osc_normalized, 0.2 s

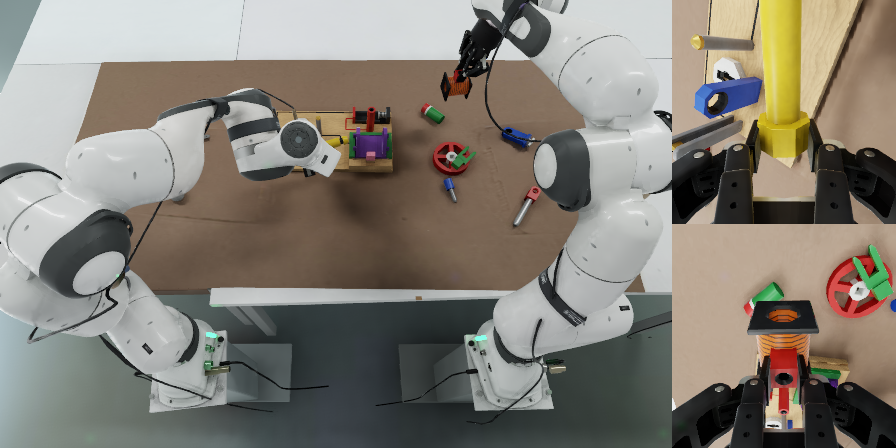R 641 -308 213, -3 27 -96, -99 -12 0, 23. L 465 108 118, 51 7 -86, -82 -25 -51, 37. Camera -179 1 1049, 42 2 -91, 0 -100 -2

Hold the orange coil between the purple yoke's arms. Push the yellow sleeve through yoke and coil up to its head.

[-0.041, 0.090, 0.126, 0.011, -0.003, -0.012, 0.99, 0.092, 0.010, -0.001, 0.027, -0.076, -0.086, 1.00]
